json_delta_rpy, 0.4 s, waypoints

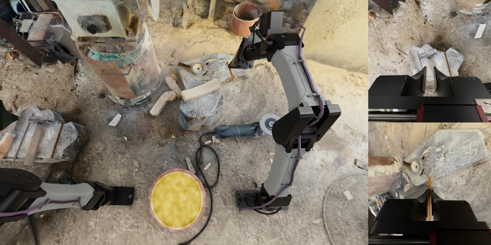R 544 -192 156, 53 36 -77, -8 -88 -47, 6. L 256 595 224, 66 0 -75, -28 -93 -25, 20. Camera 66 -3 704, 35 2 -94, 3 -100 -1

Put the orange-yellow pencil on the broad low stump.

{"right": {"position": {"x": -14.4, "y": 1.5, "z": 56.2}, "rotation": {"roll": 6.4, "pitch": -2.7, "yaw": 1.6}, "grip": 0.00}, "left": {"position": {"x": 5.6, "y": -29.7, "z": 25.8}, "rotation": {"roll": 4.4, "pitch": -6.9, "yaw": -5.4}}}
